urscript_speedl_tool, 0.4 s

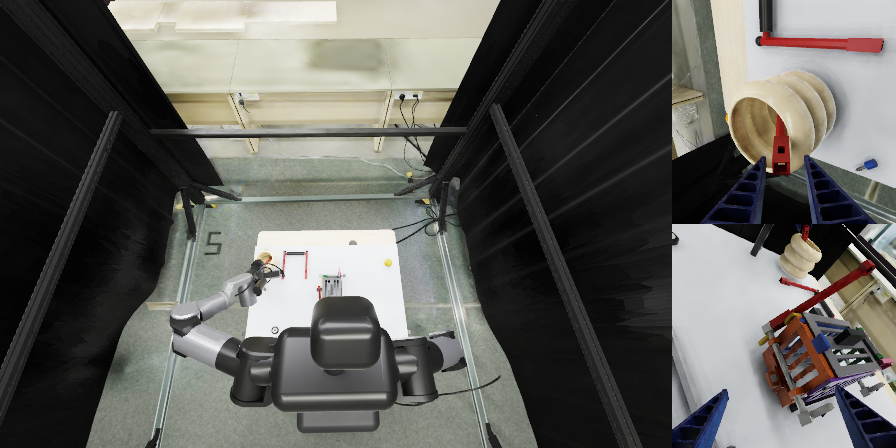R 40 1345 118, -74 32 59, 34 -58 74, 85. L -357 1313 365, 2 83 55, 6 55 -83, 32. Camera 1440, 1 91 42, 100 -1 0

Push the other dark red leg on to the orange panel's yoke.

speedl(in_tool([0.000, 0.000, 0.000, 0.00, 0.00, 0.00]), a=5) # right
rq_move(45) # right
speedl(in_tool([0.001, 0.001, 0.016, 0.00, 0.00, 0.00]), a=5) # left
rq_move(176) # left
